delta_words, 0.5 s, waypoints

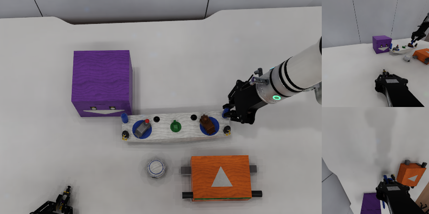R 141 854 273, -42 91 -2, 5 -1 -100, 13. L -201 902 92, 21 57 80, 97 0 -25, 12. Camera 931, 0 95 31, 100 0 0

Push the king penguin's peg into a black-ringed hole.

R close 13 L right 19 up 68 away 11 tipnear 11 ccw 2 tipright 3 close 12
